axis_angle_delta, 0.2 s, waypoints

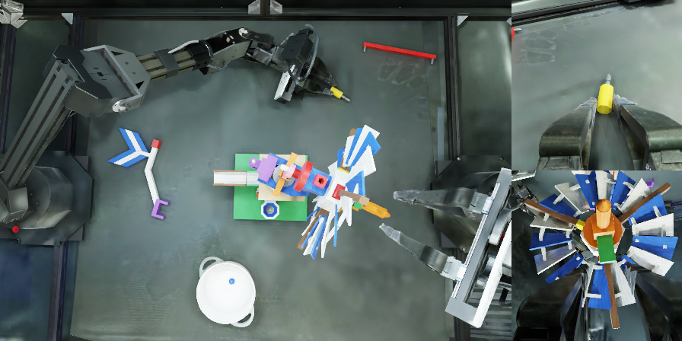R -12 -160 325, 31 68 -67, -91 42 1, 32. L 253 -154 14, -35 -90 -25, -93 36 -1, 14. Camera 2 -4 694, 9 2 -100, 1 -100 -2

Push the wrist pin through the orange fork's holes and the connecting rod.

right rotation: -0.82 -0.55 0.12 0.1; gripper: 3.2
left position: 0.0 0.0 2.4; rotation: 0.74 -0.43 -0.51 0.3; gripper: 0.0
